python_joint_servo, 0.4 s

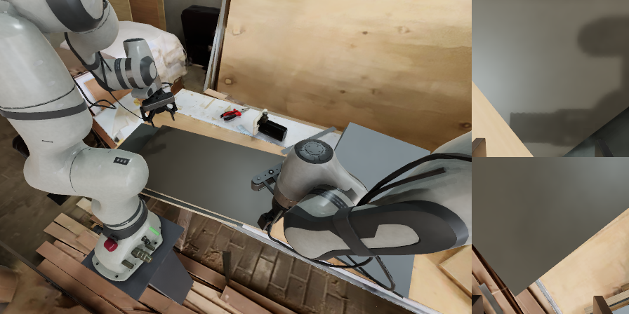R joints 46 4 19 -147 -3 155 9, 199 8 98, 5 7 -100, 84 -54 0, 88. L joints 21 6 5 -141 -6 144 153, 418 618 96, -5 -7 -100, -84 54 0, 88. Camera -123 -5 744, 59 28 -76, 43 -90 0
right.servo_j([0.800, 0.075, 0.327, -2.562, -0.050, 2.712, 0.160])
right.gripper.move(0.088)
left.servo_j([0.370, 0.108, 0.089, -2.466, -0.105, 2.511, 2.671])
left.gripper.move(0.088)

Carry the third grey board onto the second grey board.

right.servo_j([0.831, 0.131, 0.333, -2.500, -0.105, 2.700, 0.279])
left.servo_j([0.400, 0.144, 0.103, -2.424, -0.119, 2.500, 2.760])
